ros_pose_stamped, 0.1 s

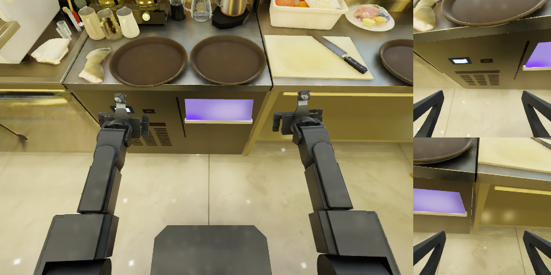R 608 -271 52, 84 -9 -53, -1 -99 14, 99. L 598 291 46, 82 13 -55, 4 -98 -18, 99. Base. Camera 220 24 568, 50 0 -87, 0 -100 0
right_pose: {position: {x: 0.6083, y: -0.2713, z: 0.0517}, orientation: {x: 0.875, y: 0.028, z: 0.479, w: 0.066}}
right_gripper: {position: 0.0992}
left_pose: {position: {x: 0.5982, y: 0.2908, z: 0.0458}, orientation: {x: -0.881, y: 0.023, z: -0.464, w: 0.088}}
left_gripper: {position: 0.0988}
base: {forward: 0.0000, left: 0.0000, turn_left: 0.000}

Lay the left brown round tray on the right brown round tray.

base: {forward: 0.0095, left: -0.0032, turn_left: 0.000}
